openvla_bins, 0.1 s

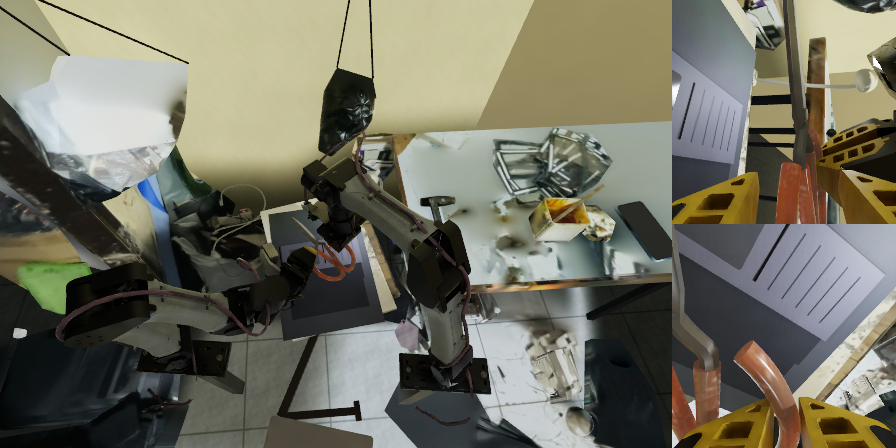R 17 46 917, 4 54 84, 68 -63 38, 12. L -63 80 902, 50 -59 63, 25 -60 -76, 41. Camera 947, 1 -50 -86

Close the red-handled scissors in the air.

139 130 122 128 128 128 0 114 121 125 128 135 139 115
